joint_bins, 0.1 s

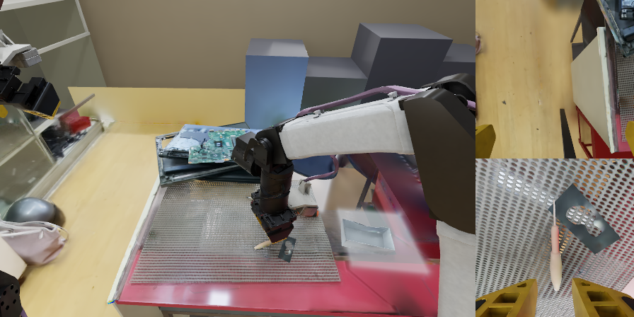R joints 46 112 79 -58 0 106, 249 -87 51, -1 -1 -100, -87 -49 1, 26. L joints 13 78 97 -84 5 10, 272 386 306, 43 0 -90, 2 -100 1, 94. Camera -110 -54 525, 79 9 -61, 11 -99 0

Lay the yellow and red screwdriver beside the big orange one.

128 129 125 132 128 128 69 128 128 128 128 128 128 255
